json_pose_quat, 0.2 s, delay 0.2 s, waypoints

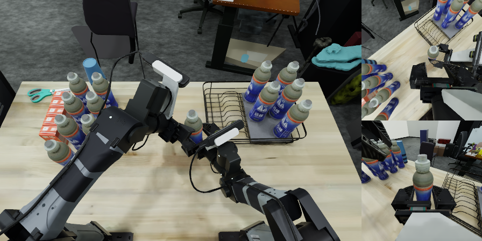R 370 -63 142, 83 51 -22, 52 -85 1, 63. L 330 -5 281, 48 -44 -76, -67 -74 1, 69. Camera -2 -5 848, 50 -2 -86, -1 -100 1
{"right": {"position": [0.370, -0.063, 0.142], "rotation": [0.167, -0.750, -0.214, -0.602], "gripper": 0.063}, "left": {"position": [0.330, -0.005, 0.281], "rotation": [0.129, 0.875, -0.335, 0.325], "gripper": 0.069}}

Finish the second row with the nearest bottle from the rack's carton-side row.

{"right": {"position": [0.368, -0.055, 0.179], "rotation": [0.184, -0.716, -0.213, -0.638], "gripper": 0.022}, "left": {"position": [0.333, -0.025, 0.284], "rotation": [0.147, 0.855, -0.386, 0.313], "gripper": 0.068}}
